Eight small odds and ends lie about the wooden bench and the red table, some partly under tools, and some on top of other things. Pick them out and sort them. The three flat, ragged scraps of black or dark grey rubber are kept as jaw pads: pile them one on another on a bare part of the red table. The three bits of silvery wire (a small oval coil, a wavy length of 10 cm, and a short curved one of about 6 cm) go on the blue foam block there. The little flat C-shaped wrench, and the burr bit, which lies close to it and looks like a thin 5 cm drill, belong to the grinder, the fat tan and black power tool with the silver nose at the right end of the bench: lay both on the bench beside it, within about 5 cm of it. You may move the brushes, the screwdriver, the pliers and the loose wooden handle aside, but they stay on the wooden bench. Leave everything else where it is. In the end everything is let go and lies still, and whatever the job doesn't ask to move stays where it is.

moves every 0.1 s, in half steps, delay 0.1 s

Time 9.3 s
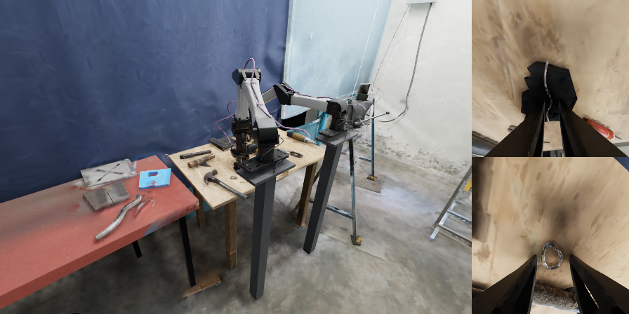C530 R523658590493600504542499591047 L507659503500600497594501534019

R501506498 L499506504
R501506498500498500460 L499506504502498501481
R501506498500498500460 L499506504502498501481
R505506495498498499473 L499508502502498501494
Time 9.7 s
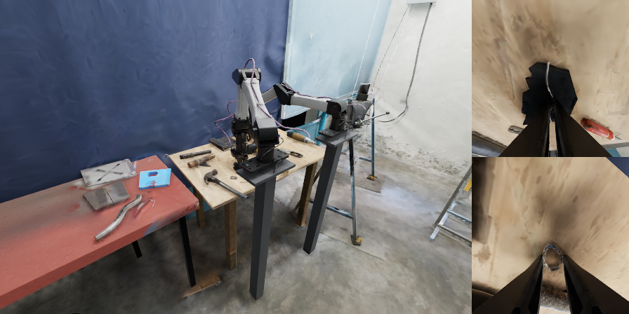C530 R522658590492600504542499591029 L507659503500600497594501535005

R505508495497498497473 L501506504
R505506495498500499473 L501506504
R505506495 L501506504
R507486494 L501486504
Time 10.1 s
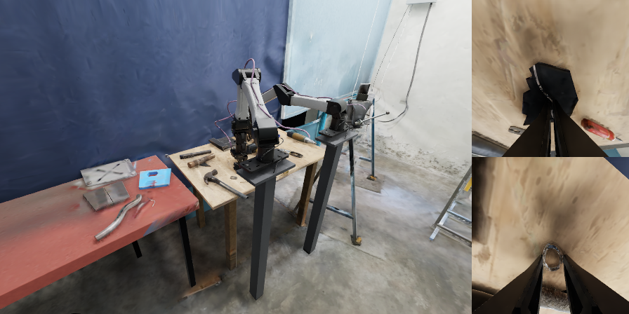C530 R522658590492600504542499591028 L507659503499600497594501535003

R507466494 L501466504
R507452494 L501452502
R503438495 L501438504
R503440497 L500442506
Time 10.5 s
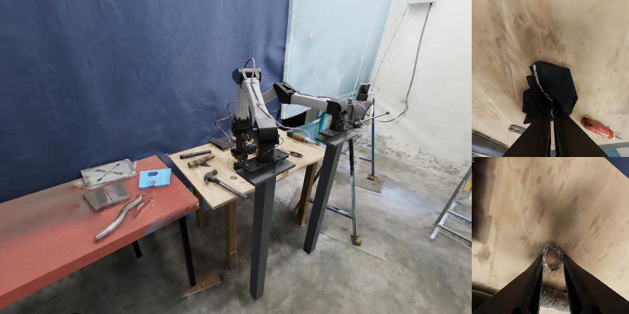C530 R522658590491600505542499591028 L507658503500600497594501535003

R498440501 L498452509
R495440503 L501466502
R495440505 L501472496
R495440505 L501472498
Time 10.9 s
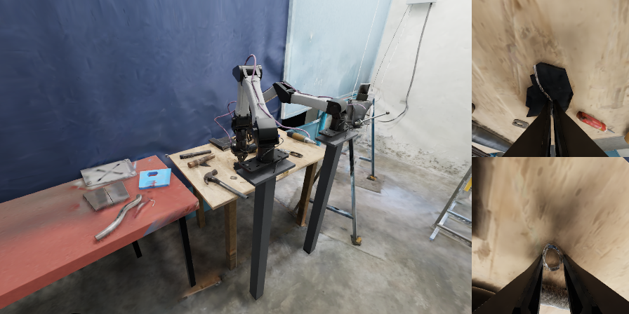C530 R523658589493600504542500591028 L506655504499600499594501535003

R490440509 L502472499
R485446514505498505490 L501476502
R485462514505498505490 L499484504
R492484508 L500494500
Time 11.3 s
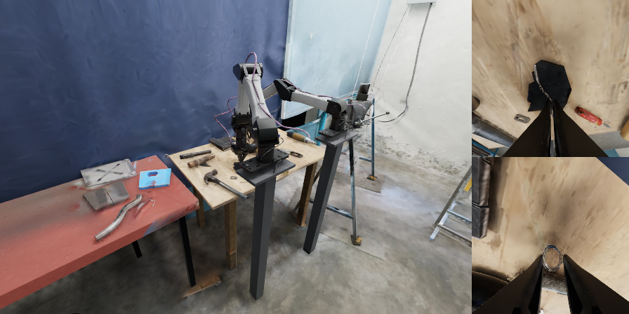C530 R523651589493600503542500591028 L507652504499600499594501535003

R500504500 L501500496
R501510498
R500510500
R500510500
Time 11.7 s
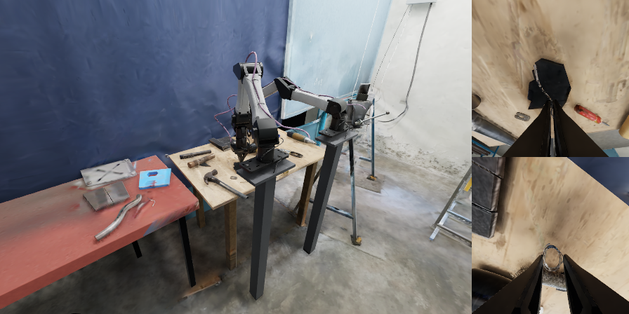C530 R522649589493600504542500591028 L507651503499600498594501535003

R500510500
R500510500
R500510500
R502510499
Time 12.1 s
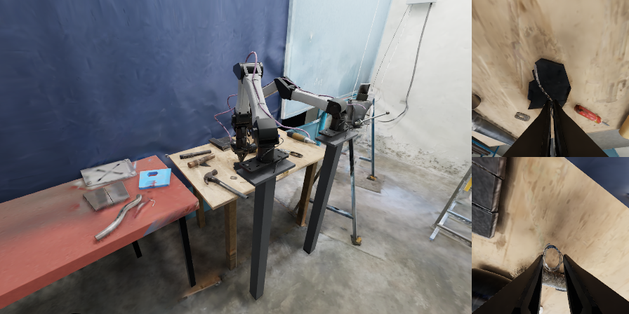C530 R522649590492600504542499591028 L507651503499600498594501535003

R503512497
R505514495
R505514495
R503508497
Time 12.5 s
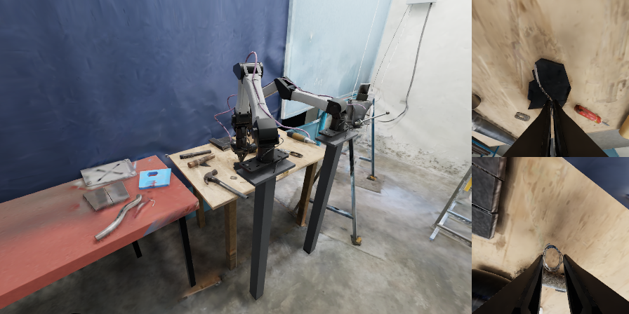C530 R522650590492600504542499591028 L507651503499600498594501535003

hold
hold
R496468491500506500490 L482462496
R493438481500512500490 L464426489500504500498
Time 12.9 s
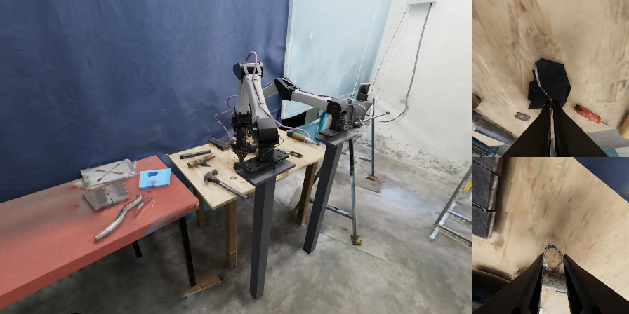C530 R523651589493600504542500591028 L507651503499600498594501535003

R486428462500516500490 L439422479
R471410460503518503490 L420442469
R457404464508518508490 L417472451493506498498
R464422480508516508490 L450494451488510495498
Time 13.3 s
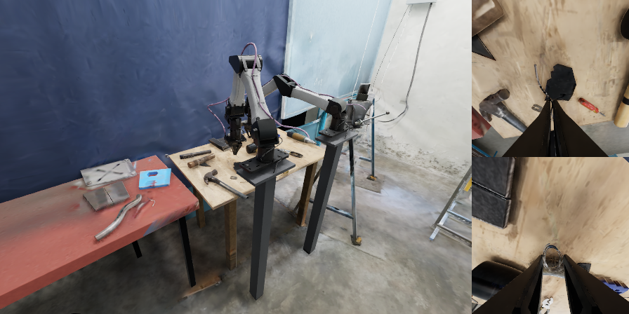C530 R523649582497600500545501589028 L498640504498600504593501536003

R471442477506516507490 L450498457493512496498
R475456469505518505490 L441498464495512497498
R476458457505520505490 L425496466498512499498
R475454467506516507490 L437496473498508499498
